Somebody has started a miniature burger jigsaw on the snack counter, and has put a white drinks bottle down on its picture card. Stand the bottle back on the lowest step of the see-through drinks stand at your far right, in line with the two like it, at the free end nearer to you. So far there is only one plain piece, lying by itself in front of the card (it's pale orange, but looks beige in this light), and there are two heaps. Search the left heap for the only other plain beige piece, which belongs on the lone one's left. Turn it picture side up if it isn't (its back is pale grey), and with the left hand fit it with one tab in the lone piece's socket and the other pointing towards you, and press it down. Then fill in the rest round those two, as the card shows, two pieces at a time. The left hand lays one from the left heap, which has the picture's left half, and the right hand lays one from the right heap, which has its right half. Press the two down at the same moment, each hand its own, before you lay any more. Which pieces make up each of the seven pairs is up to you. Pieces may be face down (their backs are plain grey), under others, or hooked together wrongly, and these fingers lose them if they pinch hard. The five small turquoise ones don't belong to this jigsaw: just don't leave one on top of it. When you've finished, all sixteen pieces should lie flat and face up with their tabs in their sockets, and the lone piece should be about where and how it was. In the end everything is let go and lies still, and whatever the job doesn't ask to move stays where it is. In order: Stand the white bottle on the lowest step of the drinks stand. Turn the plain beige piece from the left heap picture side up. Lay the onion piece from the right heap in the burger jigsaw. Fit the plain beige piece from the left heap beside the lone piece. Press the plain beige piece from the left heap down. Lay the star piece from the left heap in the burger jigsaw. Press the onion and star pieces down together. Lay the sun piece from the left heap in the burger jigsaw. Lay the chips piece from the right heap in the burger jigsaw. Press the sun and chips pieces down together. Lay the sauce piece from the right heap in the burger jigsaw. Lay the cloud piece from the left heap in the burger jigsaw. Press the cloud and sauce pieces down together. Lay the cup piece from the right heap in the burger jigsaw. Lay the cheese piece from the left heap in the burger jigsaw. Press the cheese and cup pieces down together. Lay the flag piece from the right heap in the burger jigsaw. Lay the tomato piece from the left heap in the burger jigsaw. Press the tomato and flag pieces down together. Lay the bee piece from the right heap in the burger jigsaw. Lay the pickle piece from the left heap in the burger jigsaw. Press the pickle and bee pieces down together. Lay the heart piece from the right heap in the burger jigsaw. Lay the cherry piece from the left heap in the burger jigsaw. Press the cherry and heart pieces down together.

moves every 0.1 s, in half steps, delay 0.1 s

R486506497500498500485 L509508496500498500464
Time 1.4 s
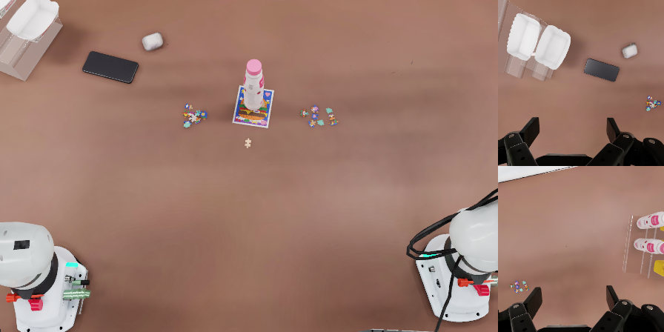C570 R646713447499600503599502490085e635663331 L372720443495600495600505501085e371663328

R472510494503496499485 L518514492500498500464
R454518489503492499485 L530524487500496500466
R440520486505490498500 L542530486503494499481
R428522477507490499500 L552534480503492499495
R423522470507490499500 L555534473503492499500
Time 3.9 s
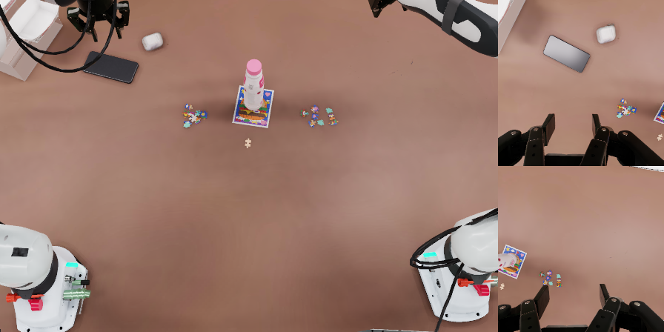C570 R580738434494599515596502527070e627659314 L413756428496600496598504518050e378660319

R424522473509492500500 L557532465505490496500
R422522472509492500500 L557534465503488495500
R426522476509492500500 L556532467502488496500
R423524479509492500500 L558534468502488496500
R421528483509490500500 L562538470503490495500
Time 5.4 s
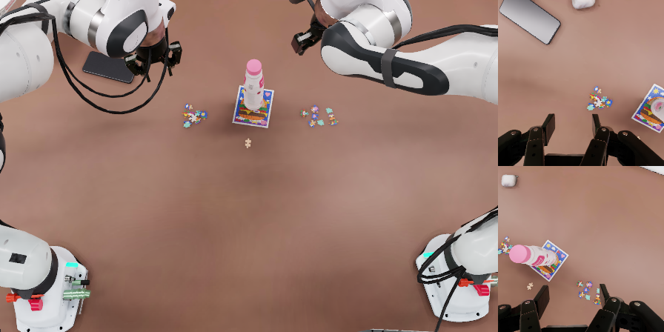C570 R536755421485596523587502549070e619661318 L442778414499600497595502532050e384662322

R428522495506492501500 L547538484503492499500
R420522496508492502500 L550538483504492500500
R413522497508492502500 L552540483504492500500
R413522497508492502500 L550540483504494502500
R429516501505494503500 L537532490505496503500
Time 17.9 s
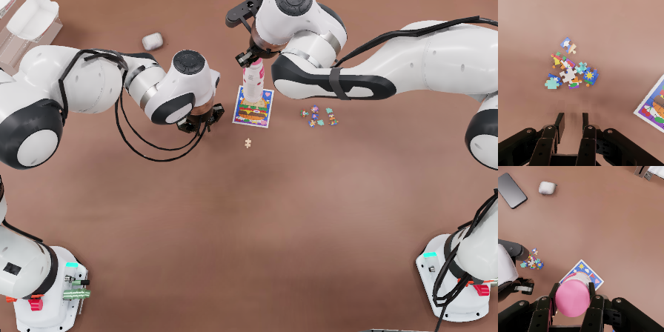C570 R502767420479594527579501561041e606670335 L466821394500600500592501540024e399675338

R575466495490532493490
R592472488486544488490
R601476486483550489490
R614478486482554488490
R625480487481556490490
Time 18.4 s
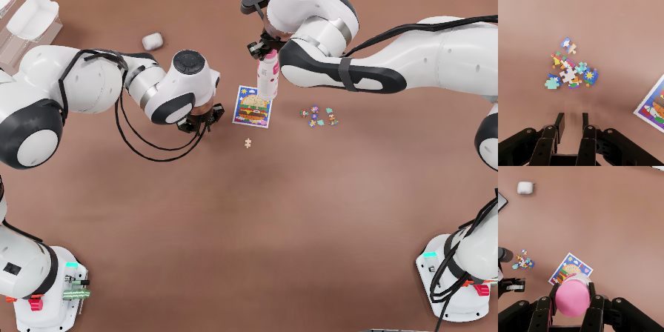C570 R513763421486596524589502545041e609667332 L466821394500600500592501540024e399675338

R638482488482556491490
R646484485481556492490
R657486482481556492490
R663486479480556494490
R672486476482556495490
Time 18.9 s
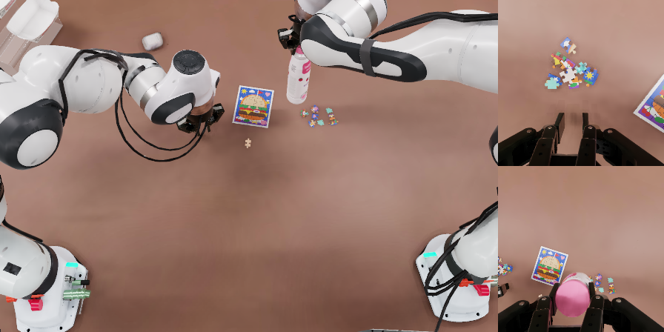C570 R534760423496599514599502515041e615664328 L466821394500600500592501540024e399675338

R674488475482556495490
R680490474481556497490
R682490470480556499490
R684492469485556499490
R686492470489556499490
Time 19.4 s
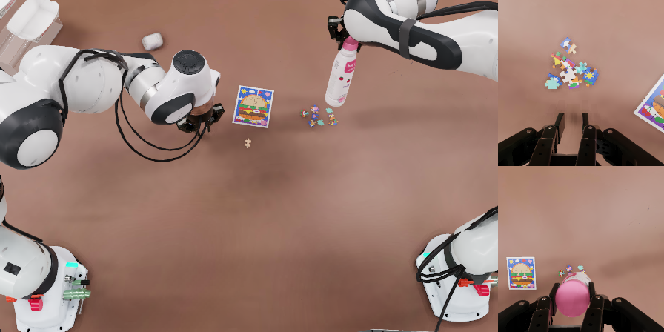C570 R565759423499600503599502484041e622661321 L466821394500600500592501540024e399675338

R685492468494554499490
R684492465496554498490
R685492463496554498490
R683494464498554499490
R680494465498554499490
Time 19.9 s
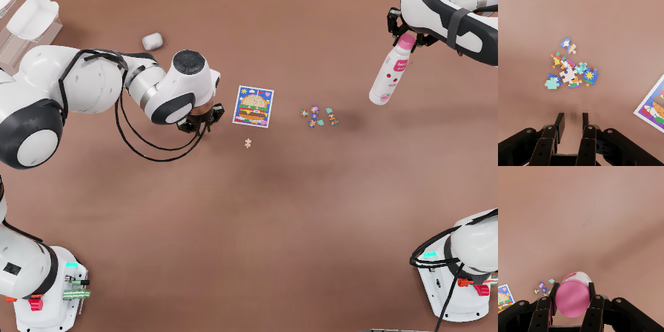C570 R599758424499600501590501455041e629659313 L466821394500600500592501540024e399675338

R678496468498554499490
R674498471503554495490
R673498474507554490490
R672500476510554485490
R673500477510552481490
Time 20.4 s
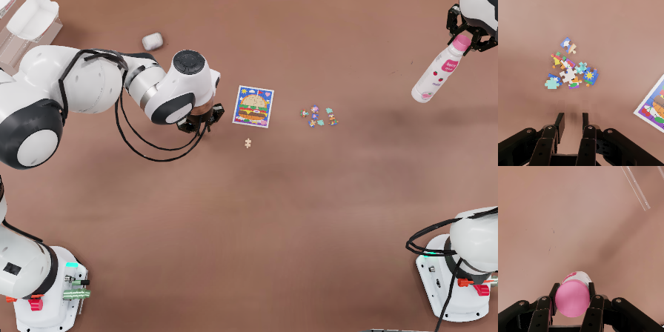C570 R632758423499600502572502430041e633658307 L466821394500600500592501540024e399675338

R670500475509552480490
R667500476509552480490
R662500478508552477490
R656500479508552477490
R648502482506552476490
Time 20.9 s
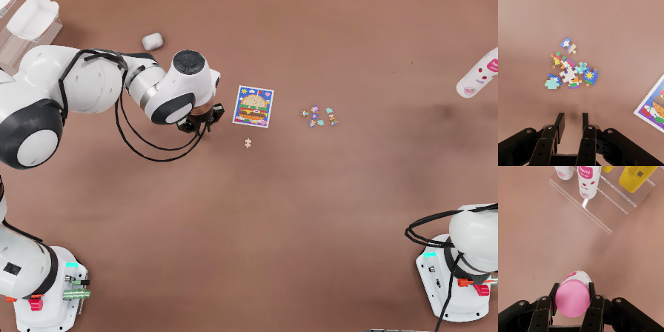C570 R663759422510599507547502412041e635658305 L466821394500600500592501540024e399675338

R642506485505552478490
R635510489503552477490
R633514494502552476490
R625514499500552475490
R619510502497552476490
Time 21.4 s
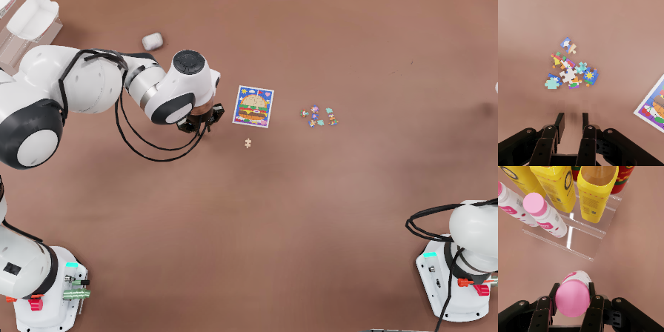C570 R687760419522597506518502402041e637658307 L466821394500600500592501540024e399675338

R613510506498544478490
R612512508497536480490
R605514504497524485490
R598518503496516486490
R579520501497510489490
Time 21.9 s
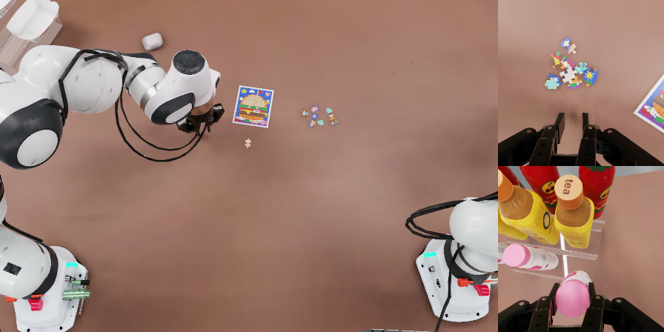C570 R704763420530595500496501400041e640659315 L466821394500600500592501540024e399675338

R561522501497506489490
R541514499496502491490
R528506499496502491490
R524498497496502491490
R522494496496502491490
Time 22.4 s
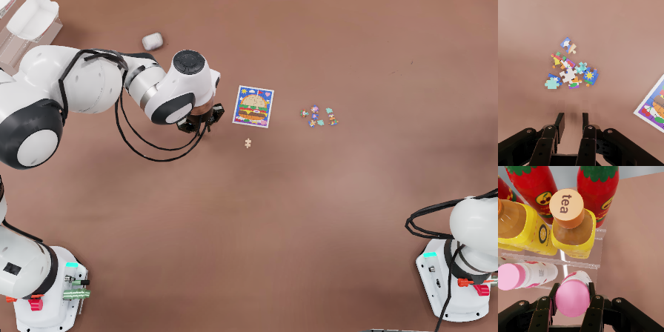C570 R710767420530595499494501400041e642660320 L466821394500600500592501540024e399675338

R522492496498502492490
R522494496496502491490
R518496496498502492490
R514498496498502495490
R506500497
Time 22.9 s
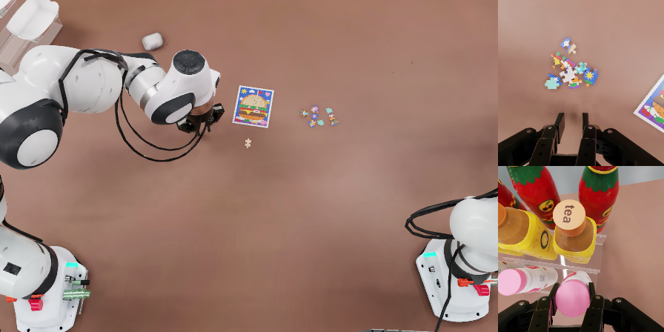C570 R713766420533594499494501400041e643660320 L466821394500600500592501540024e399675338

R504500497
hold
hold
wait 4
R495514502 L496508500500500500506
R494528503 L491516500500500500506
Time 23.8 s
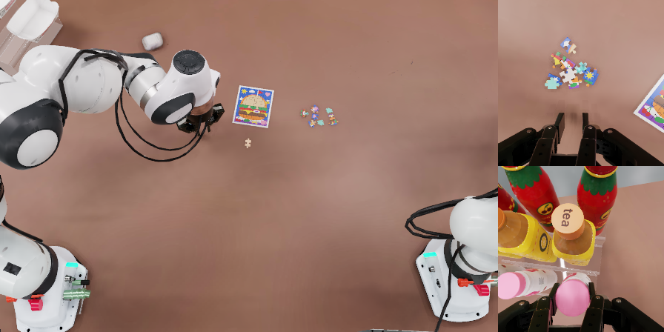C570 R713766420534594498493500400041e643660320 L466821394500600500592501540024e399675338

R492528502 L491516500500500500505
R493534505 L487522502
R493532505 L487524502
R493528505 L489524503
R492526502 L491518504
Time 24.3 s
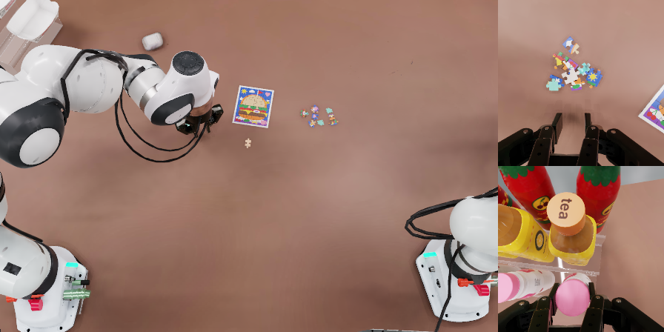C570 R714770420534594496493499400041e643661323 L465823394499600499591501541030e400676338

R490526502 L494512503
R491522500 L494508503
R490520497 L496504503
R490518497 L496504503
R490516497 L495504502
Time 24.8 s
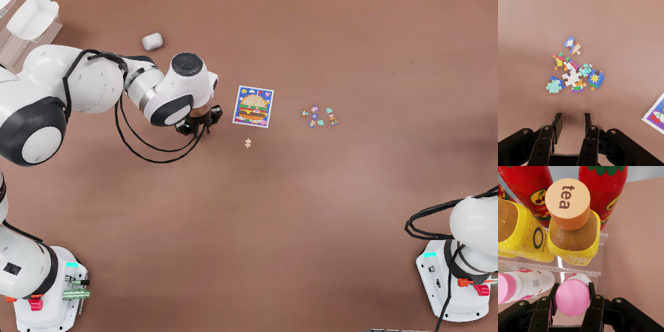C570 R714774420535594496493499400041e644662325 L464824394500600499591501541030e400677339

R490516497 L495504502
R490514497 L495502502
R490512497
R490510497
R490508497
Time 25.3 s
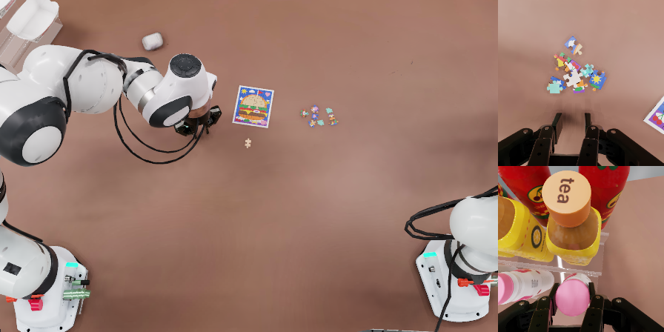C570 R714775421535594496493499400041e644662325 L464825394500600499591500541030e400677339

R491506495504500502527
R489504494502500501527
R489504494502500501527
R489504492499500502520
R491504491499500502507
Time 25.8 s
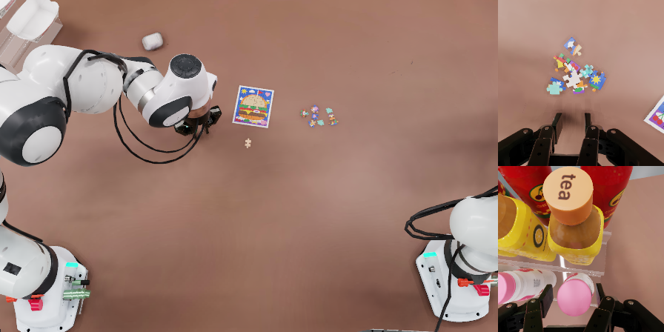C570 R714776421535594498493501400064e644662325 L464825394500600500592501540030e400677339

R493502492
R496500495
hold
hold
hold
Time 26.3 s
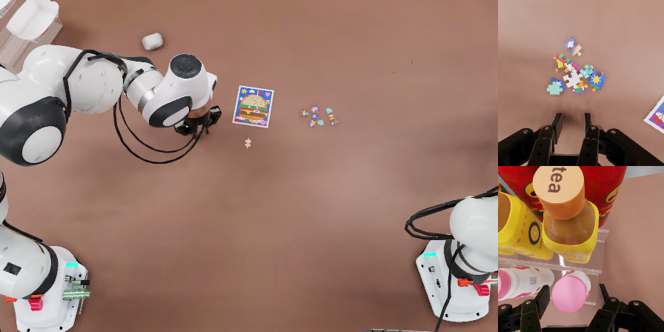C570 R713776420534594498493500400068e644662324 L464825394500600500592501540030e400677339

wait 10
R495486502 L500502500
R490472502 L500504500
R480444503 L500506500
R471418503 L500508500
R463396505 L502510501
R457384504 L502512501
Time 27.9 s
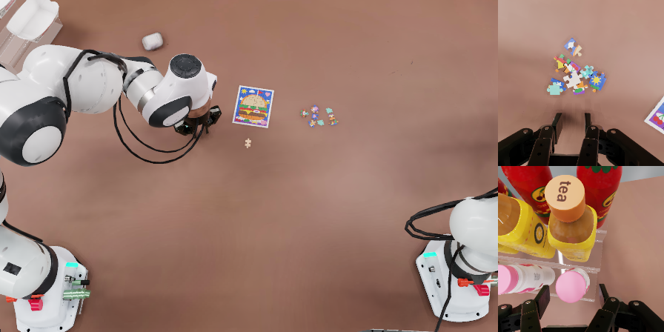C570 R711770420535594497494500400068e642661321 L464825395500600500592501540030e400677339

R441414500503496504500 L503516499
R429450496501492507500 L503518499
R414482490502484510460 L504518497
R403502487500476513460 L504516497
R384508479499468515460 L504514497
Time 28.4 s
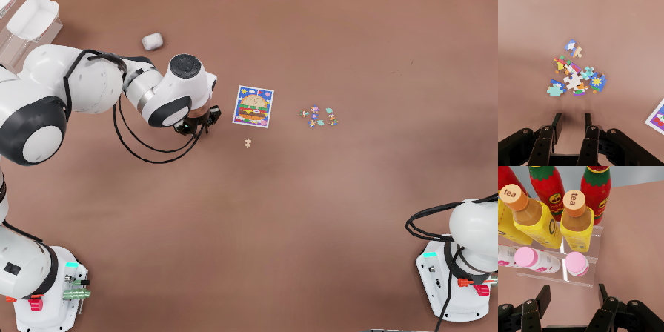C570 R700756421535594499497500400058e639659312 L463825395499600500592501540030e400677339

R373504475499464515474 L504514497
R357498471500464516489 L504512497
R343496466500464516500 L503510499
R329496463500464516500 L503504499
R500500500500500500500 L500500500
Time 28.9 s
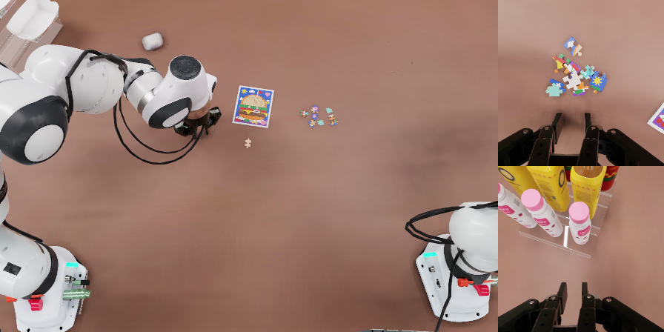C570 R676758418527596504516499401024e635658304 L463826395500600500592500540030e400677340

R500500500500500500500
R531502505
R516504508
R505504512
R444504502498482504500 L499490502
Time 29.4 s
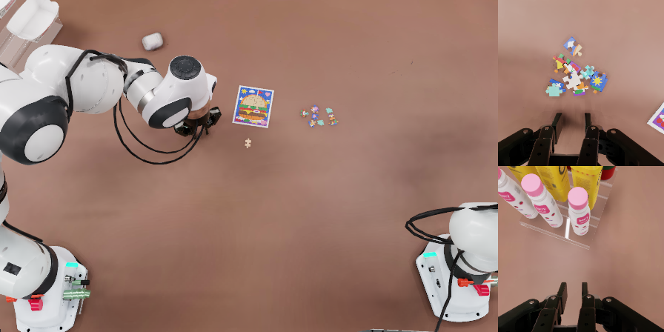C570 R672757416526597504517500401024e634658300 L463826395500600500592500540030e400677340

R384504492497468510500 L499482502
R329506481496462512500 L497474505500520500500
R299504465497462514500 L494468511500542500500
R287500452497464514500 L490462519500564500500
R290498444497466514500 L485460524499578502500
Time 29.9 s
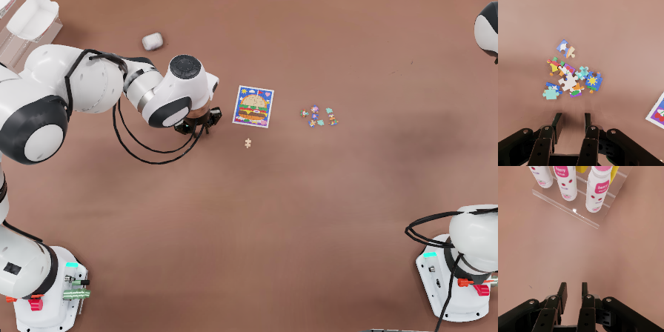C570 R648760416521598506534498406024e632658299 L464826396500600500596500528030e400677340

R290502442497466514500 L478462529497588501500
R291506445498468512500 L475466534496592503500
R292516448496470512500 L475474534498594504500
R293522450495470513500 L478482533498594504500
R297532455493472512500 L486492526496588503500
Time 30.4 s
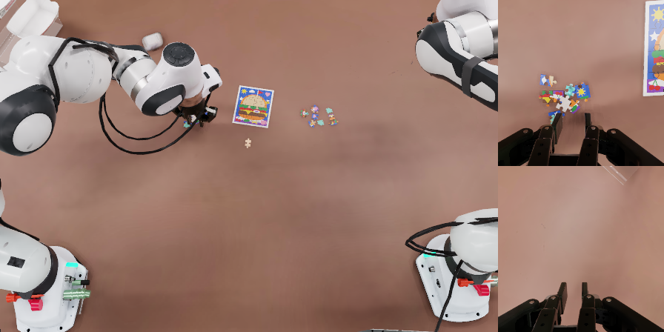C570 R607761408513599507555499417024e630658294 L460822403500600501596500472030e395677343

R300542463492472514500 L491500520495582502500
R311556476492474514500 L497510514495558502500
R317564486491474513500 L499518511495538502500
R338574493489476512500 L502514505495520502500
R350580497489476512500 L505508503496510500500
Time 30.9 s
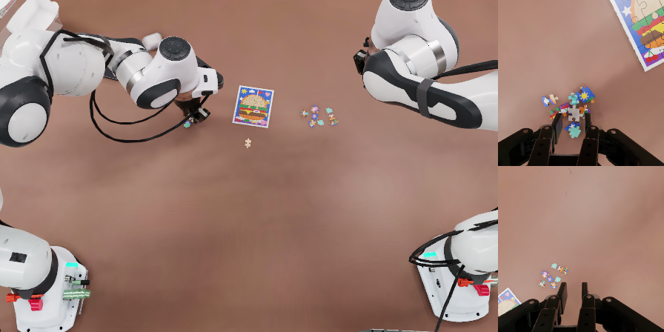C570 R572769399507600506572499431024e626658300 L457824407500600501577501436030e391679346

R373586500489478512500 L506500501496506500500
R389588500489480512500 L506494501
R410588502493486510500 L504492500
R426586503494490506500 L504492500
R440584506497494505500 L502494501
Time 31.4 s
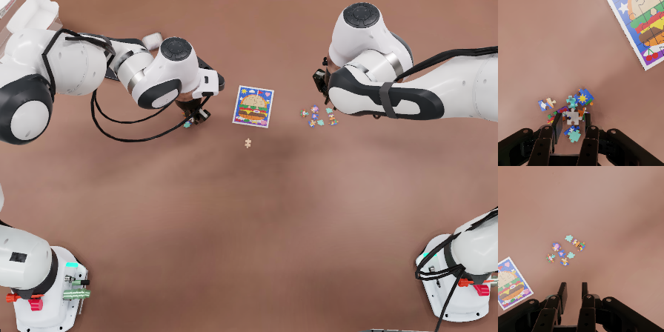C570 R552785396502600500580499441024e619660317 L458825407500600500575500434030e392680348

R452584509 L500496500
R462582511
R467580512
R473576513
R477574513
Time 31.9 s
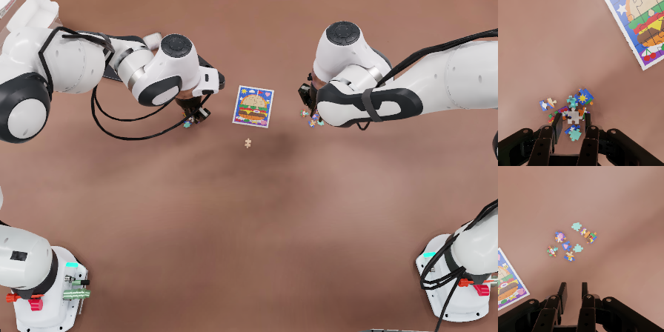C570 R545801395500600498582499443024e614665329 L458824407500600499574499433030e391680348

R482570513
R485566515
R489560517
R490556515
R492550516
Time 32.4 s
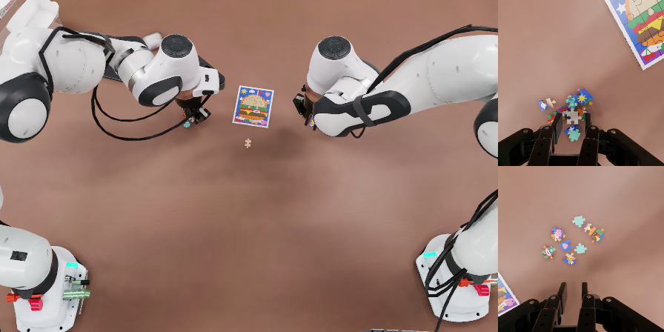C570 R543813395500600498582499443024e611670338 L458824407500600499574499433030e391680348

R492544514
R492530514
R492516514
R494506515
R494500515505502498500
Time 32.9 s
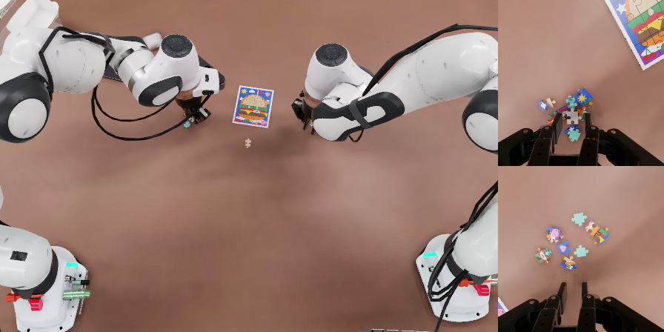C570 R543820395500600497582499443024e609673342 L458824407500600499574499433030e391680348

R495500513505502498500
R496502512
R497502510
R497502505
R498504504
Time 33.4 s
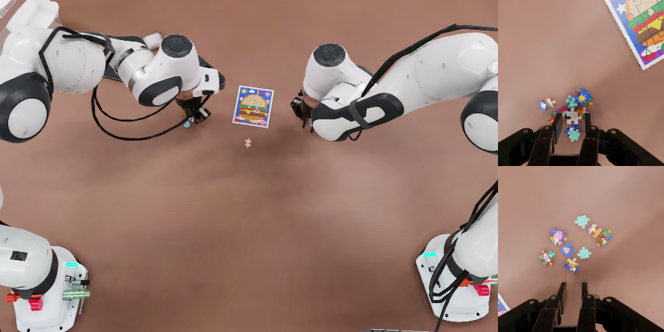C570 R542820396501600499582499442024e608673342 L458824407500600499574499433030e391680348

hold
hold
hold
hold
hold
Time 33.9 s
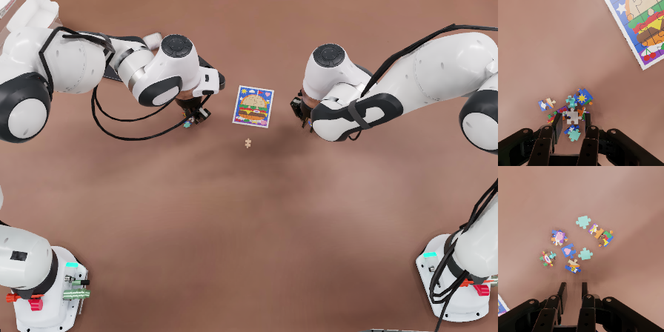C570 R542820397501600500582499442024e608673342 L458824407500600499574499433030e391680348

hold
R502506496501500503500 L500500500
R502514492503500504500 L500502500
R504518488504500505500
R507522483 L500504500
R510520481503500504500 L500506500
R511518479 L498506499
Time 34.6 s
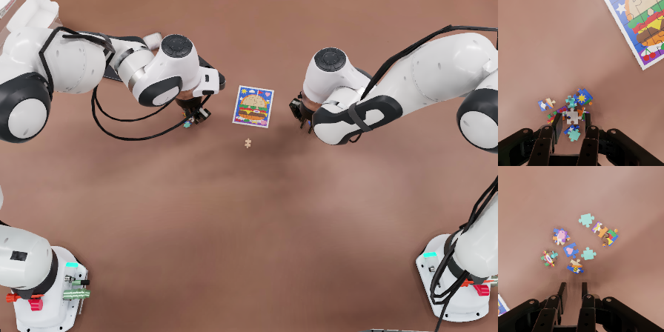C570 R541822397498600502582502442024e607674343 L458824407500600499574499433030e391680348

R512514482503500504500 L498506499
R512510486 L497508501
R511504488 L497510501
R510502490 L497510501
R509500491 L497510501
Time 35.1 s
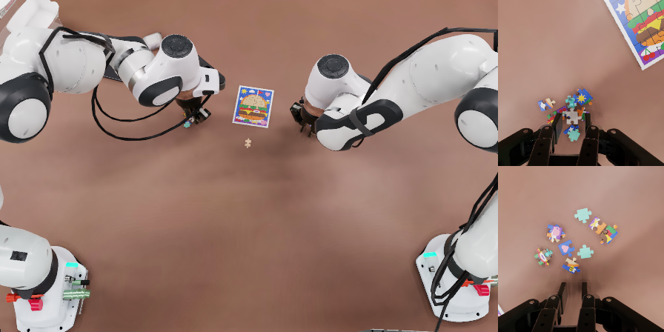C570 R541825395497600503582504442024e607675344 L458824407500600499574499433030e391680348

R509500491 L500510500
R509500491 L500510500
R509498491 L500508500
R508496493 L502506501
R507496495 L503504504
R507496495 L503500504
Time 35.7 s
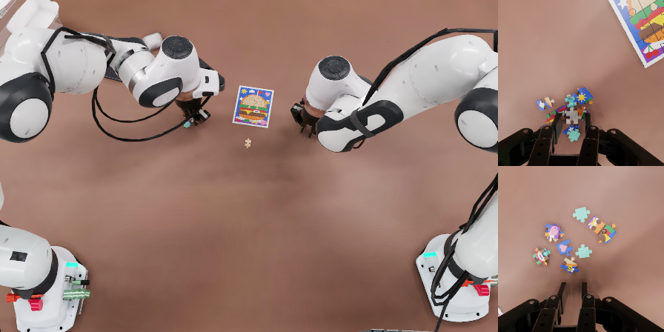C570 R542825395496600503581505442024e607675344 L458825406499600498574499433030e391681349

R507496495 L504500505
R507496495 L503500504
R506496497
R503496499
R502496501
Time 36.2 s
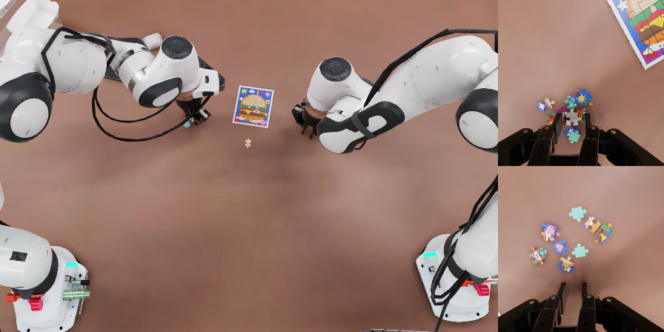C570 R543825394496600503582505442024e607674343 L458825407500600499574499433030e391681349

R498496504
R498496504
R498496504
R498496504
R498498504
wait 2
